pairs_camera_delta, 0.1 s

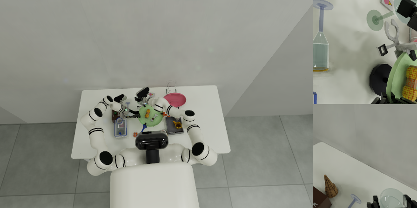R -134 -61 1476, -47 -21 85, 77 -58 28, 49. L -135 95 1444, 56 34 76, 83 -33 -46, 6. Camera 1438, -1 -46 -89

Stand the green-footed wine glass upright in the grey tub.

R: position x=-5 y=-10 z=-6 rotation rx=+1.1 ry=-0.5 rz=+1.5 grip=-42 | L: position x=+0 y=+0 z=+0 grip=-6
